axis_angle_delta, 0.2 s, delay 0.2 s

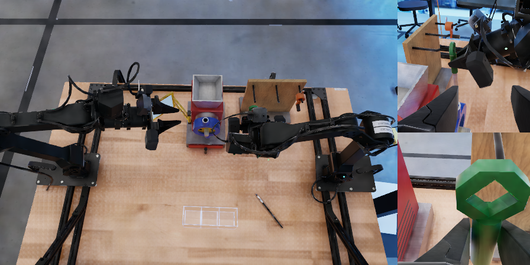R 158 -151 182, 88 5 -48, 6 -100 2, 15. L 67 92 325, 18 -95 -26, -98 -19 1, 33. Camera -308 19 1022, 43 1 -91, 2 -100 0

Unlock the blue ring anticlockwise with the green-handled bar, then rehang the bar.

right position: 1.0 -0.9 -1.0; rotation: 0.72 -0.07 -0.69 2.3; gripper: 0.0
left position: 0.0 0.0 0.0; gripper: 3.4
